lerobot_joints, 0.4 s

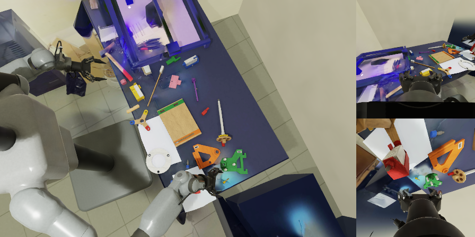R joints 14 34 -72 82 -52 3 -47, 666 -399 104, 60 -23 -77, 46 88 10, 89. L joints 116 -69 -73 -137 -23 33 31, 305 338 209, 80 -20 -56, -26 -96 -4, 89. Camera 461 -308 1344, 9 23 -97, 93 -36 0
{"right_j1.pos": 13.9, "right_j2.pos": 33.8, "right_j3.pos": -72.1, "right_j4.pos": 81.7, "right_j5.pos": -52.4, "right_j6.pos": 3.4, "right_j7.pos": -47.4, "right_grip.pos": 100, "left_j1.pos": 115.6, "left_j2.pos": -69.1, "left_j3.pos": -72.9, "left_j4.pos": -136.8, "left_j5.pos": -22.6, "left_j6.pos": 32.7, "left_j7.pos": 31.3, "left_grip.pos": 100}

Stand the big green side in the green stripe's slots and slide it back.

{"right_j1.pos": 10.8, "right_j2.pos": 44.5, "right_j3.pos": -68.7, "right_j4.pos": 75.6, "right_j5.pos": -61.5, "right_j6.pos": 5.5, "right_j7.pos": -50.3, "right_grip.pos": 100, "left_j1.pos": 115.6, "left_j2.pos": -69.1, "left_j3.pos": -72.9, "left_j4.pos": -136.8, "left_j5.pos": -22.6, "left_j6.pos": 32.7, "left_j7.pos": 31.3, "left_grip.pos": 100}
